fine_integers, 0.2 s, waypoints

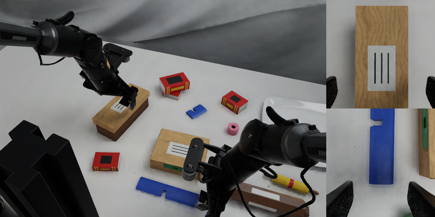R 206 -76 56, 0 34 -94, 100 1 0, 59. L 374 209 103, 33 -7 -94, -22 -97 0, 97. Camera -100 -86 616, 66 23 -72, 32 -95 0
20589,-7585,5582,-20237,-20392,-3535,5948,37369,20881,10265,30422,-3456,5308,9704

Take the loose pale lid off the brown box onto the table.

20591,-7584,5584,-20250,-20381,-3557,5983,38197,20708,7914,30441,-3478,5288,9835
